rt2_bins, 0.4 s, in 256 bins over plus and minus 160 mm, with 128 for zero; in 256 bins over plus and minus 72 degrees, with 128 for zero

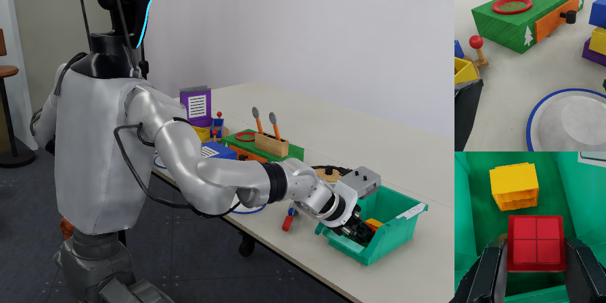R 254 -387 38, 70 -16 -70, -23 -97 -1, 32. L 255 184 61, 65 -73 -23, -76 -65 -6, 82. Camera -430 -789 526, 61 68 -40, 75 -67 0

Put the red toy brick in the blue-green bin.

0 128 128 128 128 128 128 255 128 128 128 128 128 128 0
